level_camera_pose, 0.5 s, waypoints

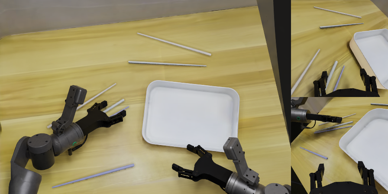R 105 1010 86, -82 35 45, 57 44 69, 72. L -96 1054 234, 66 51 56, 75 -47 -46, 72. Camera 1100, 0 97 25, 100 0 0
R526752272418535545557544569072 L476763308566551556575453454072

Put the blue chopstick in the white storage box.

R509757269412539529543535583072 L469765311564556552576462448072
